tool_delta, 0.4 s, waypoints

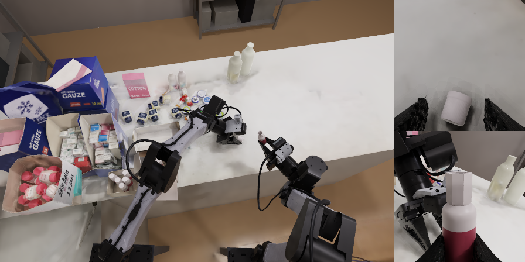R 229 728 319, -55 12 82, 78 -25 57, 21. L 172 857 391, 80 58 -14, -17 0 -98, 49. Camera 878, 0 90 44, 100 0 0

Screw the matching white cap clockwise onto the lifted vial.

R500500500500500500490 L495502502499499499501
